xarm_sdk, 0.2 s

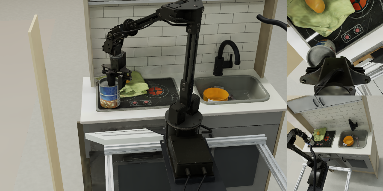R 193 168 145, 0 0 -100, -57 -82 0, 27. Camera -827 203 719, 85 -10 -52, -11 -99 0
arm.set_servo_cartesian([192.7, 167.6, 144.8, -179.9, -0.2, -34.6])
arm.set_gripper_position(404)

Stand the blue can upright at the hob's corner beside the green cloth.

arm.set_servo_cartesian([189.9, 155.1, 177.1, -178.5, -0.5, -34.2])
arm.set_gripper_position(419)
